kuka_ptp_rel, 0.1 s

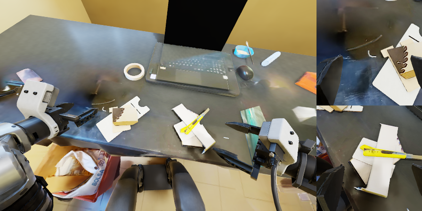R joints 24 -43 -21 -33 25 28 52, 190 -188 114, 53 60 -60, 74 -67 -3, 80. L joints -15 14 20 -34 41 75 -69, 289 210 99, 73 -22 -65, -24 -97 6, 80. Camera 153 3 381, 45 -6 -89, -4 -100 5

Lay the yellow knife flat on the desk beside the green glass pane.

R: PTP_REL {A1 -2.94, A2 -2.70, A3 2.42, A4 1.16, A5 -0.73, A6 0.54, A7 1.43}
